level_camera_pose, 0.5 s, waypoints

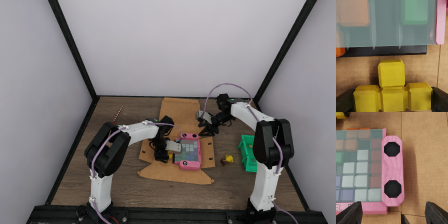R 183 703 522, -62 78 4, 8 2 100, 55. L 1 781 414, 25 97 -6, -8 -4 -100, 64. Camera 804, 1 73 68, 100 -1 0
R546676380438578504508502600055 L500695353525597494492496400064

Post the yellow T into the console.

R546676380438578504509502600056 L501695355524597497493498400059
